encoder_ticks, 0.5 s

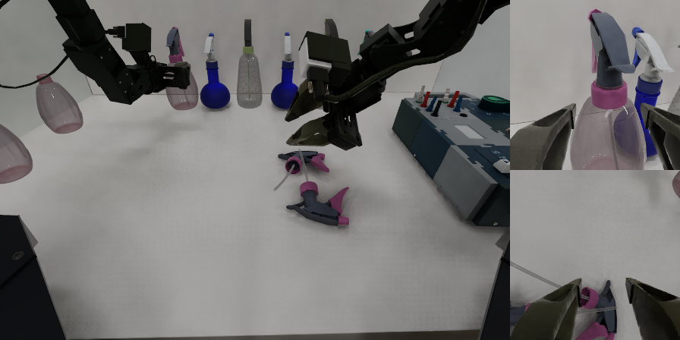R joints 34 4 60 -41 -24 -21, 262 -67 110, 40 60 -70, 88 -3 48, 41. L joints -7 44 24 5 -67 -6, 559 197 125, 97 -25 -6, -25 -97 3, 59. Camera -116 -8 310, 80 1 -60, 1 -100 -1
2437,2090,2734,1576,1772,1808,41,1970,2553,2327,2107,1290,1982,59

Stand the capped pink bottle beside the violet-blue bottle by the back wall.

2520,2047,2727,1473,1948,1745,42,2002,2607,2188,2095,1373,1993,20
